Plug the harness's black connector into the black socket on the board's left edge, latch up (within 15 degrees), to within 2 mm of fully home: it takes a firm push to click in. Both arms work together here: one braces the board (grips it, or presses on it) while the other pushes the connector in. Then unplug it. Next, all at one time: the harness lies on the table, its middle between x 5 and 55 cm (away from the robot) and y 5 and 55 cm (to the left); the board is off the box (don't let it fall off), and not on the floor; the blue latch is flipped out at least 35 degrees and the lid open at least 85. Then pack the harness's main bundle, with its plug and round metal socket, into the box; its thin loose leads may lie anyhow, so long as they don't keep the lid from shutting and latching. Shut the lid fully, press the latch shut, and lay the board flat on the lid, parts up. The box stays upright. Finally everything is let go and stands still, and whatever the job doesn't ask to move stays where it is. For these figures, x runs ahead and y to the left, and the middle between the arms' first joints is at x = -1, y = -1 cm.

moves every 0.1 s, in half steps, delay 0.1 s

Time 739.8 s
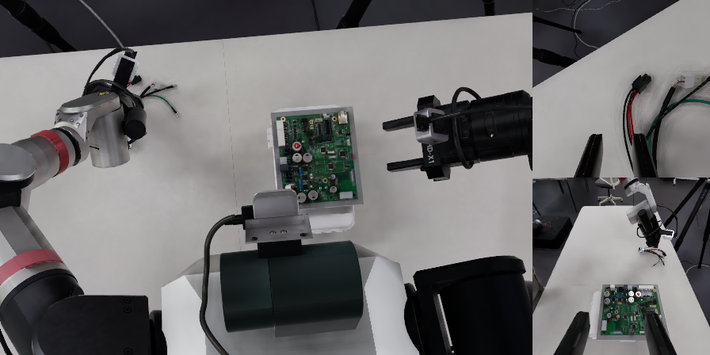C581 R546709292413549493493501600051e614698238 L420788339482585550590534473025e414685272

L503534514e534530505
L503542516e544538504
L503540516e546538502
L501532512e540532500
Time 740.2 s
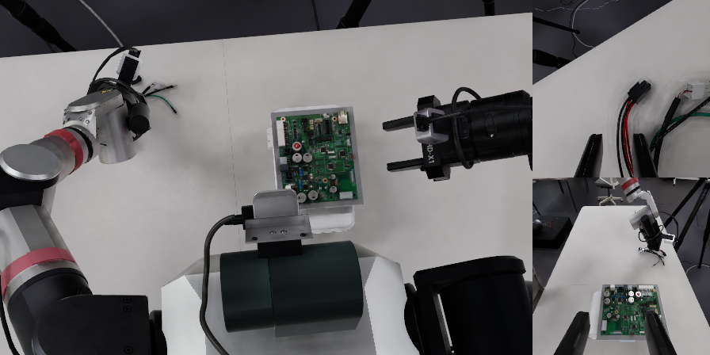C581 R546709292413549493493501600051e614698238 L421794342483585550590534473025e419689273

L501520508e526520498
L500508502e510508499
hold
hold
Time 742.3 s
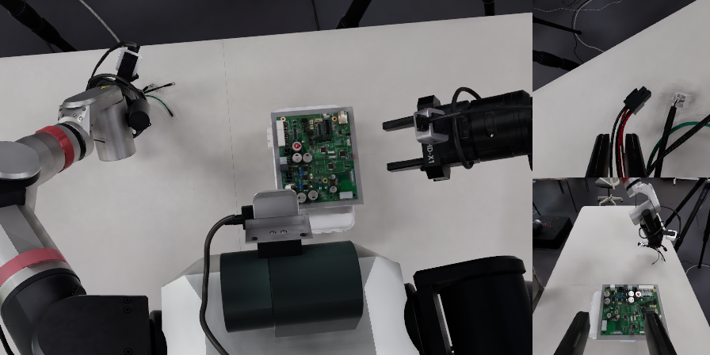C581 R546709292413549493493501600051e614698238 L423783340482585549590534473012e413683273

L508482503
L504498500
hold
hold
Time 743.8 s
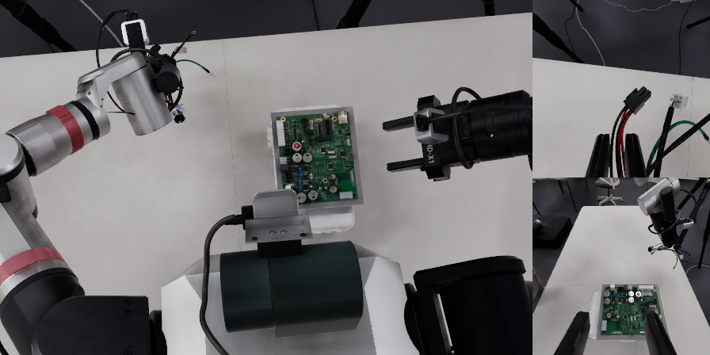C581 R546709292413549493493501600051e614698238 L448765346490589544595494532012e415680276

L606408504495440447490e515500509
L603402495491440449490e515500509
L598396487485444448490e515500509
L588392482483448450490e513498509
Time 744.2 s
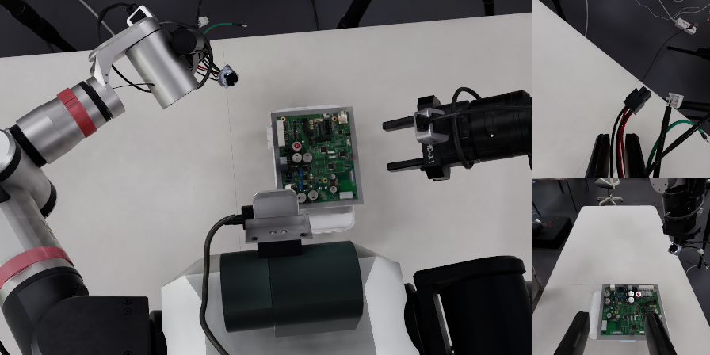C581 R546709292413549493493501600051e614698238 L468745345506593537563468570012e418679278

L576390477482452456490e513498509
L567394474482458460490e513500507
L555398473481464464490e511500507
L541408472483470468490e508500505
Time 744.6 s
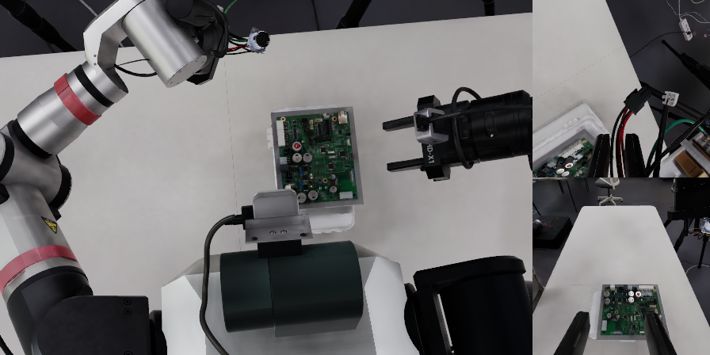C581 R546709292413549493493501600051e614698238 L482724339523593528526467591012e420679279

L531420473486476475490e506500503
L522438476488482481490e506500503
L514456481489488485490e504500502
L509472489495494491490e502500500
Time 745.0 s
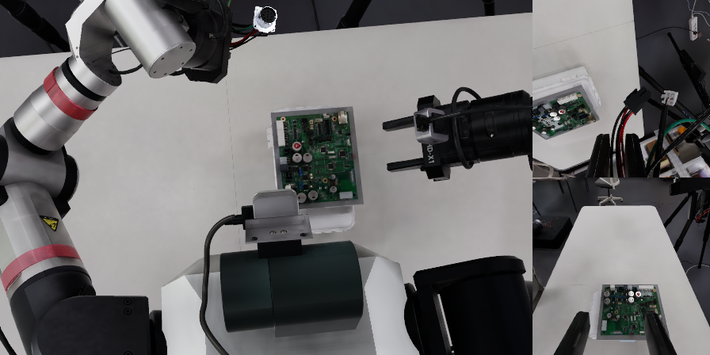C581 R546709292413549493493501600051e614698238 L486712334532592523510472596012e421679280

L504488496e502502500
L504498498
hold
hold
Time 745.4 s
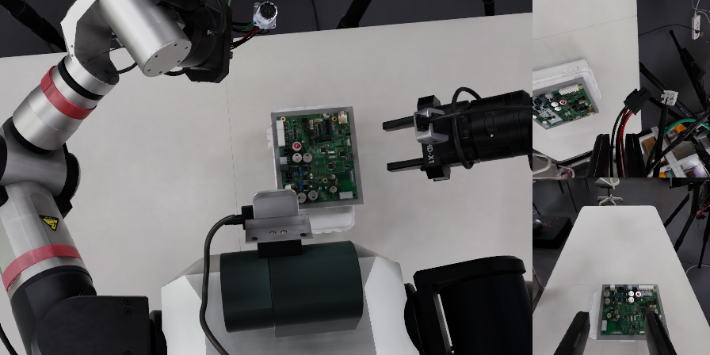C581 R546709292413549493493501600051e614698238 L487709334534591523507474596012e421679280

hold
R491496511502502504500e497502508
R468482539503504512500e493504531
R439466575504508520500e484506561
R416450603505512529500e476504584
R403438618507514531500e469498598
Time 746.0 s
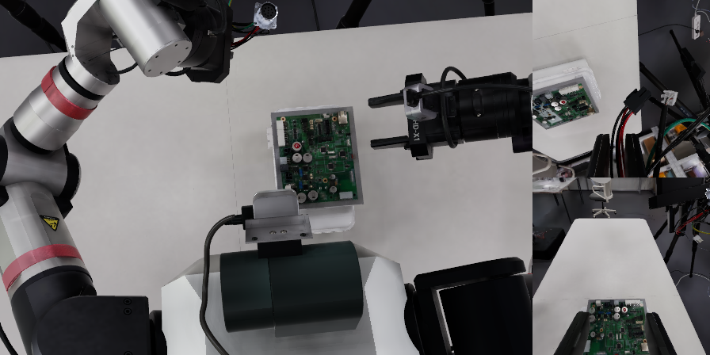C581 R537704304408539499498498600051e612698246 L487709333534591523507474596012e421679280

R399434619505514529500e464488603
R404434610504512522500e463480599
R415442595504512518500e466474587
R433452574503510512500e472474566
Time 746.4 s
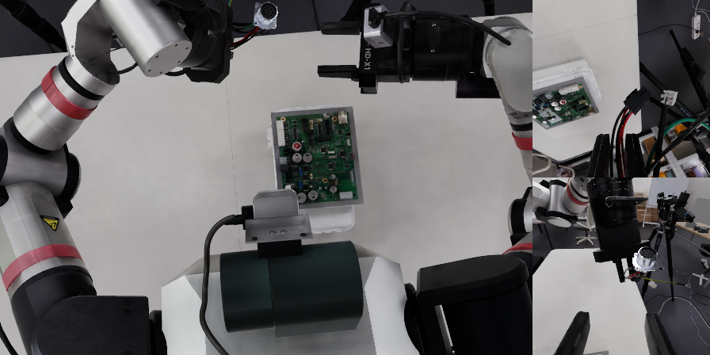C581 R515689330403519511510495599051e605696266 L487709333534591523507474596012e421679280

R460474544501506506500e482482541
R484488519e493492515
R498500504
hold
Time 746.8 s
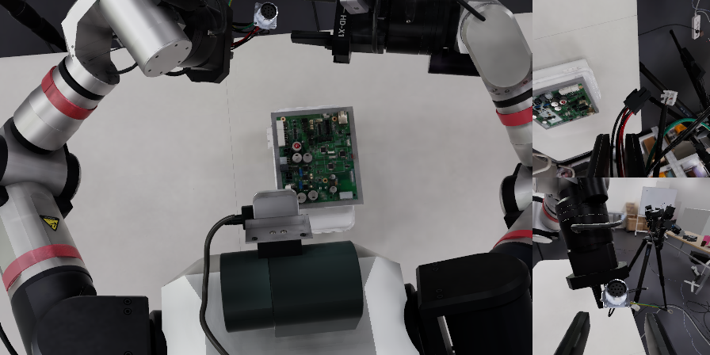C581 R510686335402516514513494599051e601693273 L487709333534591523507474596012e421679280

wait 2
R476504504e489502509
R431508508e465506527
R417508504e459506530
R454502500e476504516
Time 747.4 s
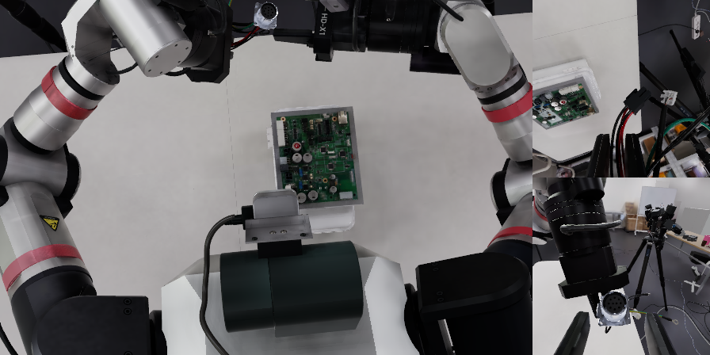C581 R500687336402516514513495599051e598694276 L487709333534591523507474596012e421679280

R490500501
hold
hold
hold
R500500500500500500460
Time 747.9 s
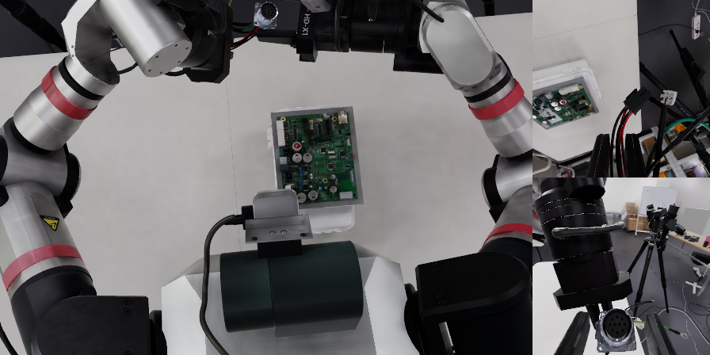C581 R499687336402517514513495599051e596694277 L487709333534591523507474596012e421679280

R500500500500500500460
R500500500500500500463
R500500500500500500467
R500500500500500500467
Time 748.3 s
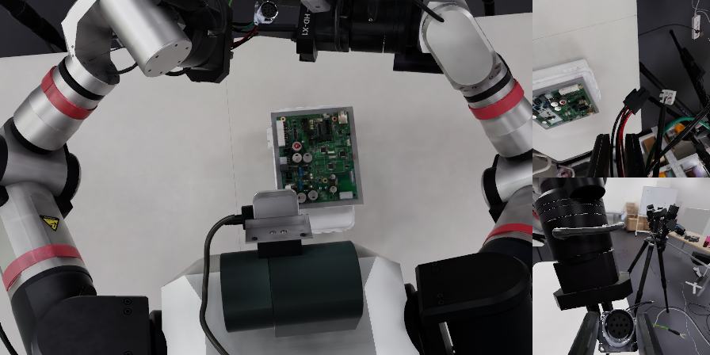C581 R499687336402517514513495599034e596694277 L487709334534591523507473596012e421679280

R500500500500500500467
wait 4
L500500500500500500515
L500500500500500500515
L500500500500500500512
hold
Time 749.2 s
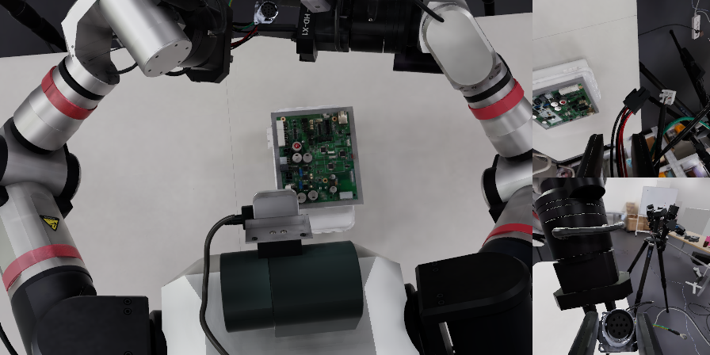C581 R499687336402517514513494599034e596694277 L487709334534591523507473596025e421679280

hold
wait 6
L490474495e494490501
L471424483e482468504
L466410481e480462504
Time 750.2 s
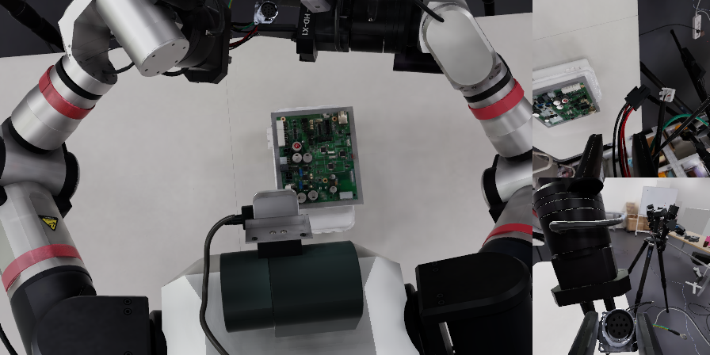C581 R499687336402517514513494599034e596694277 L484703332534592522507474596025e420678281

L483450490e488478503
L496488498
hold
hold
